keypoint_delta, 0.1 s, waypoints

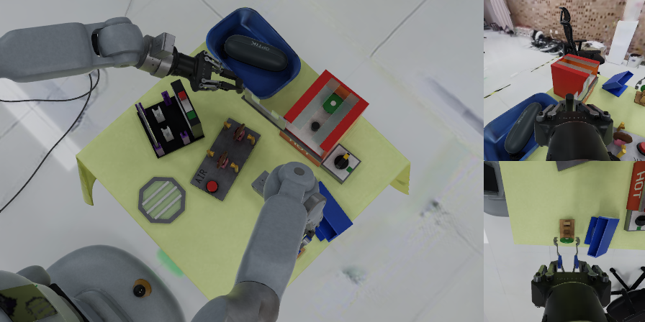R 131 1262 96, 17 96 -23, 70 5 71, 44. L -7 1268 469, 84 53 -10, -12 0 -99, 19. Camera 1448, 0 98 22, 100 0 0

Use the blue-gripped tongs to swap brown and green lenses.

R500507500502500504497499497 L500500498501500509499500498
